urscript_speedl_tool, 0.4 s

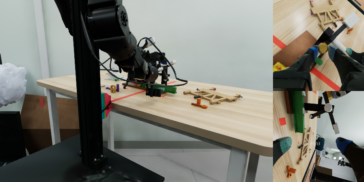R 111 136 771, 56 23 80, 9 -97 22, 93. L 91 113 898, 78 57 -25, -7 -31 -95, 22. Camera 230, 0 25 97, 100 0 0

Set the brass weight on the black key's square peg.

speedl(in_tool([0.000, 0.000, 0.000, 0.00, 0.00, 0.00]), a=5) # right
rq_move(2) # right
speedl(in_tool([0.006, -0.003, -0.004, 0.00, 0.05, 0.00]), a=5) # left
rq_move(156) # left
